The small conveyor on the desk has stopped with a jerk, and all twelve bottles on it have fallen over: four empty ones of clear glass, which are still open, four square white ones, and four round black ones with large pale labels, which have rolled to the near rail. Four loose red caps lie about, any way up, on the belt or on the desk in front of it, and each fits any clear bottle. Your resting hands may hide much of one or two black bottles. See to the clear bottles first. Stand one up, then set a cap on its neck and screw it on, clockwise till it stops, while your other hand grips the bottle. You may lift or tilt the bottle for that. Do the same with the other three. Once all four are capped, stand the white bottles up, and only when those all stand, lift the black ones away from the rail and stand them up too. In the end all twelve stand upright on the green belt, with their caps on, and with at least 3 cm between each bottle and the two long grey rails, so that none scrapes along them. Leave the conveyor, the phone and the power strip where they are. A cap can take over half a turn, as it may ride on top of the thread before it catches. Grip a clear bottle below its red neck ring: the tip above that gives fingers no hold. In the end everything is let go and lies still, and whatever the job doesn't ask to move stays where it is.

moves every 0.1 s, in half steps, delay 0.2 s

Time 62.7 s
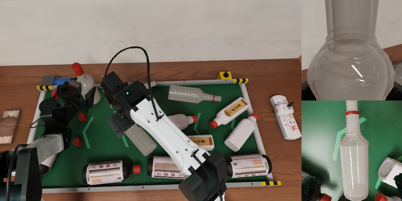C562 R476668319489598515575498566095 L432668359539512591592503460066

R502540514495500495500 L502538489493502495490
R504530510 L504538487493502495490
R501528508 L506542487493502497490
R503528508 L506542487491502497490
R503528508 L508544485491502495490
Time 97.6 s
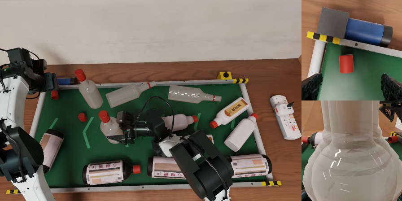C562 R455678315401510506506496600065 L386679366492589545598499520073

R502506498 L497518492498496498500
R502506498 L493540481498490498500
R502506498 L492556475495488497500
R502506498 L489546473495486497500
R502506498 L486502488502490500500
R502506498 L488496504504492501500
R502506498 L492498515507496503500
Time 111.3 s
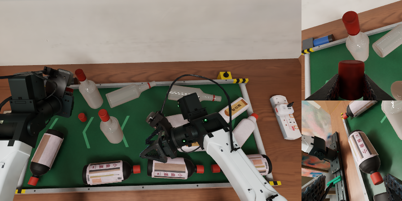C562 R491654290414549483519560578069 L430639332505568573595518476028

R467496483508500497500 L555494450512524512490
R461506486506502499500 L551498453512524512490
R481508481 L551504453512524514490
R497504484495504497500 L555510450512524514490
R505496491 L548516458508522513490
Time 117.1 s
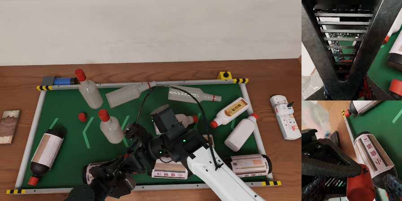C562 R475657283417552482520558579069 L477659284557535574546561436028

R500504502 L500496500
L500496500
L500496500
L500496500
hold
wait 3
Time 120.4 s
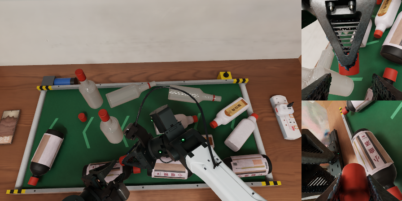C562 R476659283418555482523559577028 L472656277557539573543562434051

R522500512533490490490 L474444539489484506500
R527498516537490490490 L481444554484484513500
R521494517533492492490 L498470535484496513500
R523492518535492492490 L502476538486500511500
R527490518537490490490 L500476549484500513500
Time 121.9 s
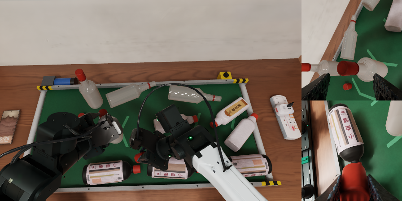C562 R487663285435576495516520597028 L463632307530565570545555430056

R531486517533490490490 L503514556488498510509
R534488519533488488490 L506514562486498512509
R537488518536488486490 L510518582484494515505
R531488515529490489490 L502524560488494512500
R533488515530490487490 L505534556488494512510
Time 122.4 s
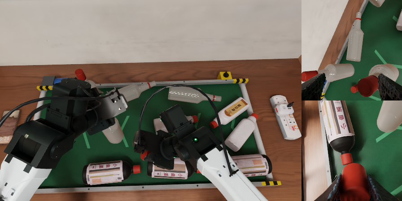C562 R492663287441581503511504599028 L465632321524573565542552426065

R535490516530488485490 L508536558488494514510
R539488518534486484490 L516546570485492519505
R531488515528490487490 L510548549487494516500
R533486515530490487490 L512554545488492516510
R535488514530488485490 L515552544488492516510
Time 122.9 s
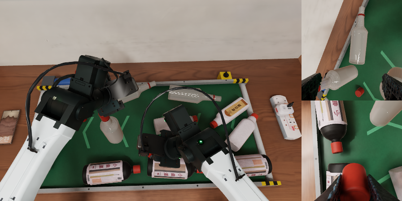C562 R497663289448585511503489599028 L468637335515580559540549423075

R541490515532488483490 L523562553487492518505
R535494512526490486490 L514560538486492514500
R536496510526490484490 L514566534488492516509
R538498510525490482490 L516564536490490516509
R545500513529488481490 L523574543489490518505
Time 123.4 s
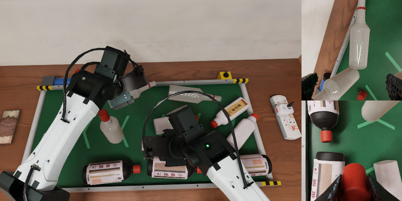C562 R501661291453586521495474596028 L472647344505585553537547420087

R538504508522490484490 L515570528488490514500
R538504510523490482490 L513574526488490514500
R540504511525488480490 L513572528490490516500
R545502513529488479490 L518578534491490518500
R551500516536486474490 L519596529489490520500
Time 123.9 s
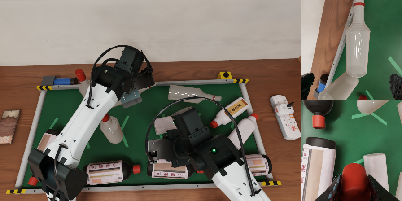C562 R506660293459586529486462592028 L476658351496588548535546419093

R554498517538484471490 L516596526489490518500
R547502512528488475490 L509570517492490513500
R549502514530486473490 L501542508495492509500
R551502516534484472490 L496520503499494504500
R545500513528488475490 L496512501501494504500
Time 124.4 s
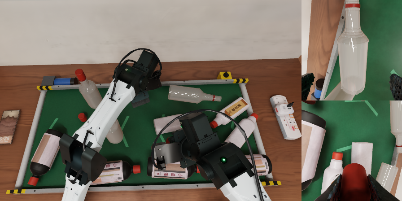C562 R513659295466584543474448581028 L480672357486589543533545417093

R542500511526488475490 L498514498
R540502511524490476490 L498514498
R542504509524490476490 L498514498
R536502506519492479490 L500516498
R534502507517494481490 L500516498
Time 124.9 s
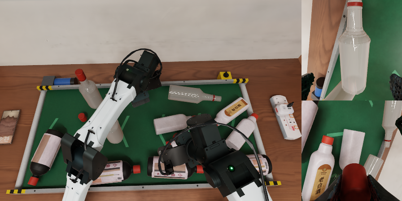C562 R519658298471579554461439569028 L480672357485589543534546418093

R532504507517494481490 L500516498
R534504507517494481490 L500514498
R534504507517494481490 L498510498
R529504505515494483490 L498506498
R523506502510496486490 L498504498
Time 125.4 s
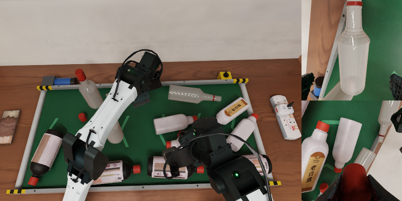C562 R522657299474575561452435560028 L480674357484589543535546418093

R518506501507500491490 L498504498
R516508501505502493490 L498504498
R516508499503502493490 L498504498
R516508499503502493490
R516508499503502493490
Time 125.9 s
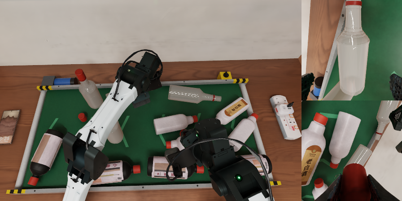C562 R524657300475573563448435555028 L480674357483589543535546418093

R512506500
R508504501
R504502499
hold
hold
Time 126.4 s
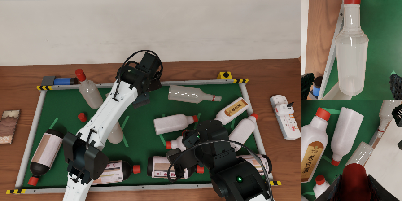C562 R526658300478573564447436555028 L480675357483589542535545418093

hold
hold
L487514506
L474532514
L467538512
L458520515
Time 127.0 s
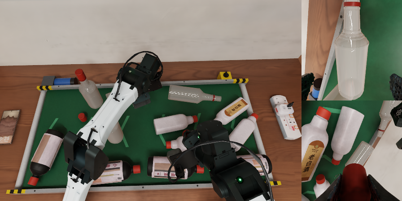C562 R526658300478573565447436555028 L480678358483589542535546418093

L465510520
L475504522503502493500
L489486518505502493500
L492496515503502493500
L492508515
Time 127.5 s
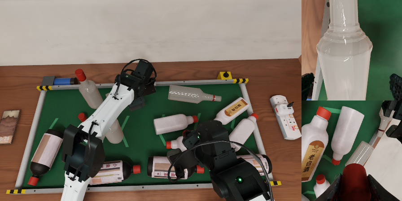C562 R526658300478573565447436555028 L474690362481589541535545418093

L490514514
L490518512
L491522508
L493528507
L493530507
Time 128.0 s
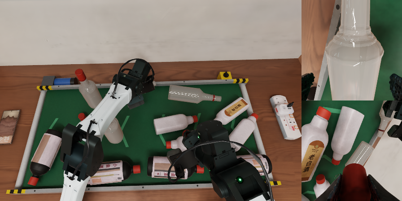C562 R526658300478573565447436555028 L473690364483588544535547419093

L489532508
L489532508
L489528508
L492522503
L494518501
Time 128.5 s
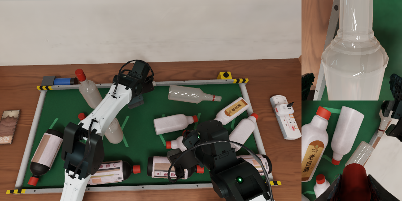C562 R526658300478573565447436555028 L473693366483588544535547419093

L494514501
L494514501
L494514501
L496514501
L498508500
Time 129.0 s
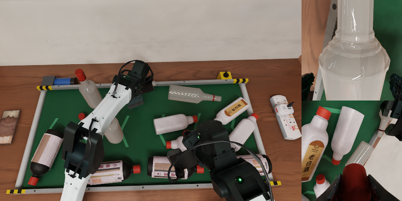C562 R526658300478573565447436555028 L472694366484589543535546419093

hold
hold
hold
hold
L500498502500500502460
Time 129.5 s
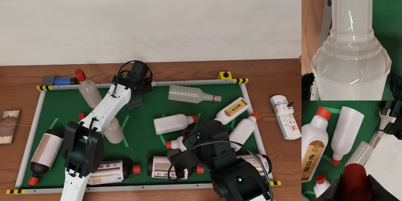C562 R526658300478573565447436555028 L472696366484589542535545418093

L500498502500500502460
L500498502500500500460
L500496502500500500460
L502496502500500500460
L500496502500500500460
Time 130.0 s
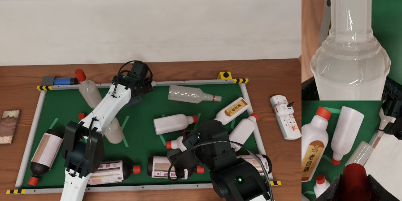C562 R526658300478573565447436555028 L472696366484589542535545418067

L500464502
L498430500
L509392505508502488490
L523360516520504476490
L526352520526504461490
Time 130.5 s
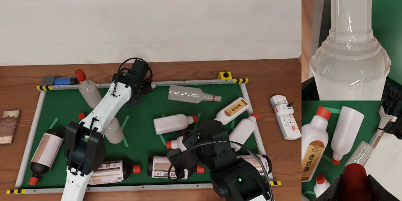C562 R526658300478573565447436555028 L471695364483592535534539415067

L522352512527506453490
L518344509527506445490
L510358500526506459490
L513364494523506458490
L518378489523508454490
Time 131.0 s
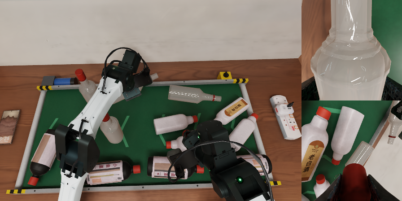C562 R526658300478573565447436555028 L474683367504591540541536416067

L520380485521510446490
L513372482523510443490
L512366478523510441490
L516364475524510439490
L519368470524512439490
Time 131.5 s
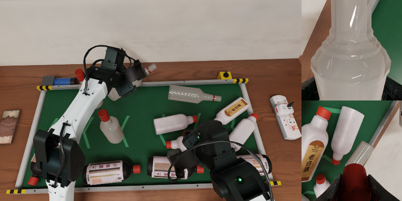C562 R526658300478573565447436555028 L474674367528584547547530417067

L521374466522512438490
L520380462520514438490
L520382460520514438490
L519384458518516438490
L521386456518516438490
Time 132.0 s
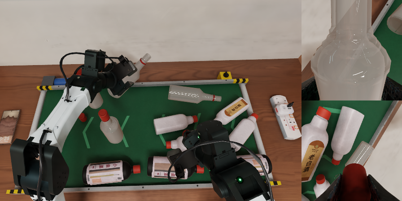C562 R526658300478573565447436555028 L474664366555564553553522418067

L521390454518518438490
L520400450516520440490
L520410448514520441490
L528432447513520443490
L534450446509522446490
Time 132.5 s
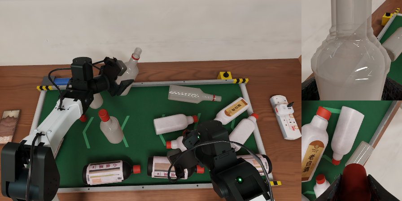C562 R526658300478573565447436555028 L475658365575535556555513418067

L524486451504522451490
L514528463497522456490
L506550473485518470490
L499570482479512481490
L495550485490508488490
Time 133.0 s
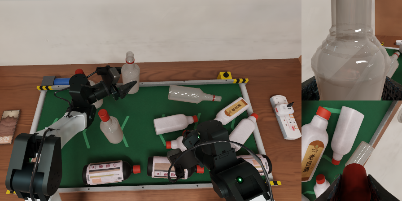C562 R526658300478573565447436555028 L478657361587501550550510414067

L496530488501506492490
L498530488499504494490
L498526488
L500516488
L500500490
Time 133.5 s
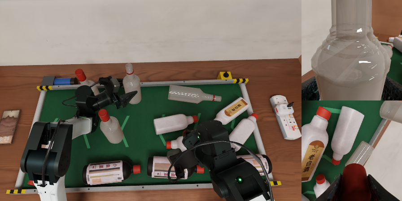C562 R526658300478573565447436555028 L478672360588500547547500412067

L500494490
L503490491506500497490
L503494491
L503496491
L505496491
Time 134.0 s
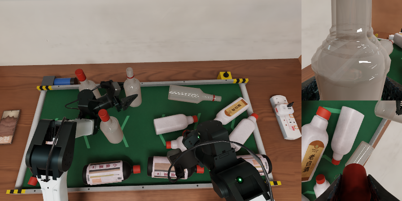C562 R526658300478573565447436555028 L478677360589500547547500411067

L505502491
L505502491
L505502491
L507502491
L507502491
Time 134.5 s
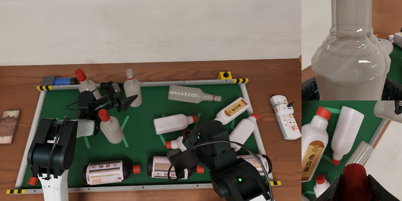C562 R526658300478573565447436555028 L478678360589498546546501411067

L507502491
L505502491
L503502493
L501502496
L499502496
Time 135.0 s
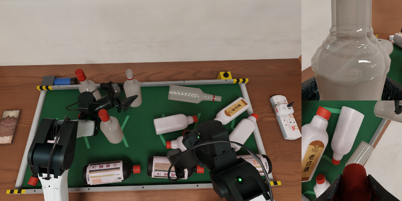C562 R526658300478573565447436555028 L477678360588497547547502412067

L501502496
L501502496
L501502496
L499502496
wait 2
L501500496
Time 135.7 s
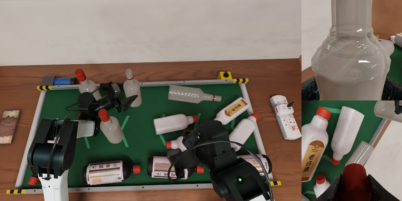C562 R526658300478573565447436555028 L477678360588497548548502412067

R492472503500496500490 L502470498
R485442507502492498490 L500440500500500500490
R478402514506490497490 L504398497506500501490
R473380521510486496490 L506358499512502502490
R469374519510484496490 L510318498528504510490
R476414516508486497490 L510324500540506508490
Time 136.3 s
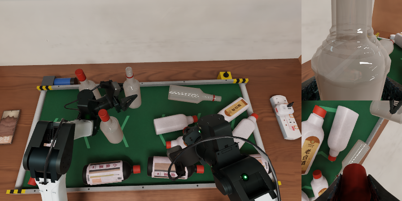C562 R525649300478574564445437554028 L477677359587504549549493413067

R483456509506490497490 L509338507551506504490
R481448507503488495490 L512324508552508508490
R481454505501490496490 L511352506544506507490
R483460509506492499490 L509350505547506504490
R490486502502494498490 L509358507549506500490
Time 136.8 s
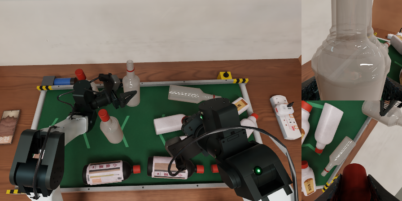C562 R523634303476572565441436549028 L477668358587511547548493413067

R481454507504490497490 L505342495548512510490
R481452507504490497490 L503352495544512509490
R481462509506492499490 L506346497552512506490
R488488502500494498490 L506352501553510499490
R479456508502490498490 L503342491550514510490
